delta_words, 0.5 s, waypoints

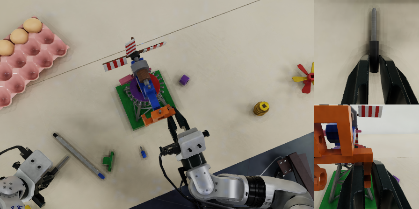R 32 696 185, -39 -1 92, 92 -1 39, 8. L -263 814 55, 31 89 33, 77 -3 -64, 12. Camera 829, 0 96 28, 100 0 0

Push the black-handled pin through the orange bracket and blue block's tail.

R right 0 tipaway 0 close 8 L right 1 up 2 away 1 tipaway 0 close 12
